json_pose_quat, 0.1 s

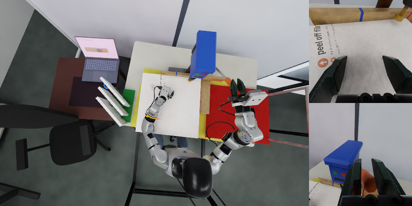R 425 -129 451, 98 21 -4, 21 -97 8, 17. L 441 116 136, 76 -39 -52, -34 -92 19, 60. Camera 234 196 884, 13 2 -99, 12 -99 0
{"right": {"position": [0.425, -0.129, 0.451], "rotation": [0.044, -0.713, -0.106, -0.691], "gripper": 0.017}, "left": {"position": [0.441, 0.116, 0.136], "rotation": [0.166, 0.866, -0.108, 0.460], "gripper": 0.060}}

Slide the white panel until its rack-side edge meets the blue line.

{"right": {"position": [0.431, -0.128, 0.454], "rotation": [0.042, -0.717, -0.104, -0.688], "gripper": 0.016}, "left": {"position": [0.431, 0.140, 0.151], "rotation": [0.171, 0.857, -0.090, 0.477]}}
